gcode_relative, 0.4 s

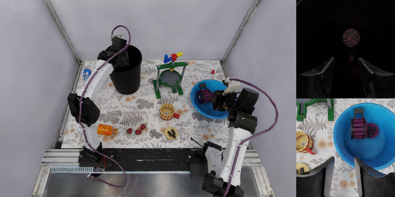R 226 -324 276, 85 15 -51, 17 -98 0, 39. L 484 176 268, 76 9 -65, 10 -99 -1, 45. Camera -177 8 961, 51 1 -86, 1 -100 -1

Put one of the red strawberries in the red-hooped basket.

T1 G91 G1 X0.0 Y0.0 Z0.0 A0.0 B0.0 C0.0 S40.3
T2 G91 G1 X-27.8 Y-2.9 Z31.1 A0.9 B0.4 C-4.9 S45.0
